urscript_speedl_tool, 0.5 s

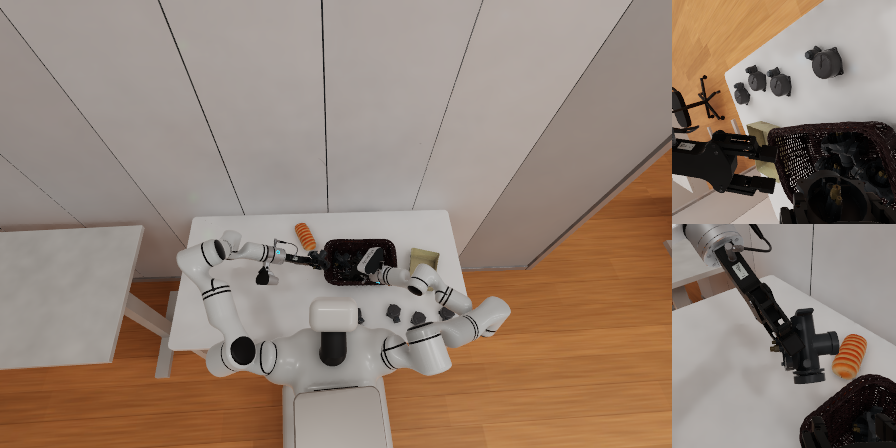R 43 1216 539, -64 65 41, 56 2 83, 51. L -71 1208 555, 80 59 10, -58 75 31, 54. Camera 1444, 0 86 51, 100 0 0

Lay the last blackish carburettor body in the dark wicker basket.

speedl(in_tool([0.035, -0.032, 0.030, 0.08, 0.05, -0.10]), a=5) # right
rq_move(45) # right
speedl(in_tool([0.000, 0.000, 0.000, 0.00, 0.00, 0.00]), a=5) # left
rq_move(202) # left
